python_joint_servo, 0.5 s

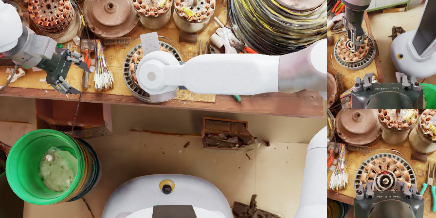R joints 13 75 -78 95 142 -9 66, 471 43 504, 34 6 -94, 17 -98 0, 55. L joints 123 39 -55 -97 -49 -8 54, 400 215 606, -15 -44 -89, -95 32 0, 59. Camera 142 16 1583, 19 0 -98, -2 -100 0
right.servo_j([0.221, 1.317, -1.363, 1.664, 2.483, -0.159, 1.156])
right.gripper.move(0.055)
left.servo_j([2.143, 0.680, -0.955, -1.692, -0.850, -0.133, 0.934])
left.gripper.move(0.059)

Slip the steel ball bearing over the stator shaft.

right.servo_j([0.214, 1.315, -1.358, 1.662, 2.480, -0.161, 1.158])
right.gripper.move(0.071)
left.gripper.move(0.060)
